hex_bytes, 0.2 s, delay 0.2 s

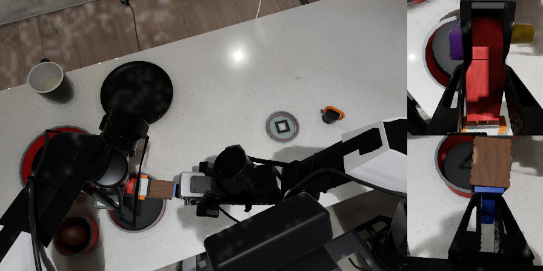R -46 595 77, -82 57 5, 5 -1 100, 12. L -185 584 87, -25 97 2, 7 0 100, 34. Camera 718, 0 95 32, 100 0 0

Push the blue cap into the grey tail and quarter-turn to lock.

8107FE7FD7F67F1845FFF8018087FE7F77F77FCFFF
